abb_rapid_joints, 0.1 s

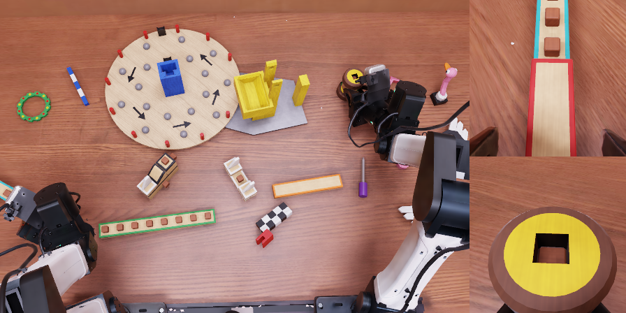R joints -12 121 55 31 -25 -16, 500 -288 41, 81 25 -52, 29 -96 0, 31. L joints 20 81 10 28 -33 -27, 226 430 46, 39 72 -58, 88 -48 0, 61. Camera 48 24 895, 32 -2 -95, -3 -100 1
T_ROB_R: MoveAbsJ [-11.8,120.9,55.1,30.9,-25.1,-16.1], vmax, fine, tool0;
T_ROB_R: g_MoveTo 30.7;
T_ROB_L: MoveAbsJ [20.0,81.3,10.3,27.6,-32.9,-26.6], vmax, fine, tool0;
T_ROB_L: g_MoveTo 61.0;

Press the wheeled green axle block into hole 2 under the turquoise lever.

T_ROB_R: g_MoveTo 0.0;
T_ROB_L: MoveAbsJ [22.5,87.4,11.5,33.5,-30.9,-24.4], vmax, fine, tool0;
T_ROB_L: g_MoveTo 61.3;
